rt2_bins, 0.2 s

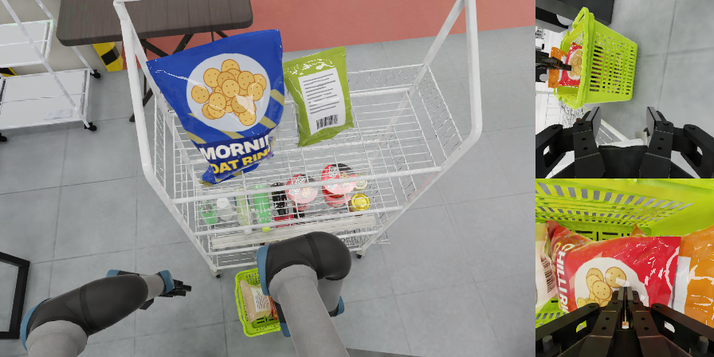R 311 -135 179, 3 -25 -97, 12 -96 25, 1. L 374 301 200, -20 -82 -53, -15 56 -81, 50. Camera 152 1 1651, 42 -7 -91, -15 -99 1

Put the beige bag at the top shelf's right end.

0 128 128 127 128 128 128 255 128 128 128 128 128 128 105
